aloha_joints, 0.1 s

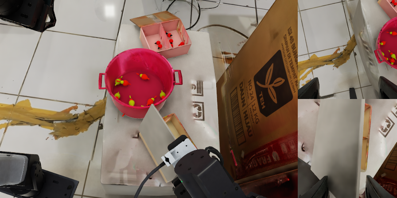R joints 58 39 40 -64 17 -5, 129 -116 481, 48 21 -85, 77 -56 30, 42. L joints 12 78 98 -85 7 12, 276 270 643, 44 -3 -90, -2 -100 2, 66. Camera -6 -5 1049, 42 4 -91, 29 -95 10
[0.218, 1.361, 1.714, -1.479, 0.125, 0.205, 0.67, 1.015, 0.675, 0.690, -1.114, 0.301, -0.080, 0.43]

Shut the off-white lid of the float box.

[0.218, 1.361, 1.714, -1.479, 0.125, 0.205, 0.66, 0.532, 0.694, 0.678, -1.008, -0.223, -0.375, 0.50]
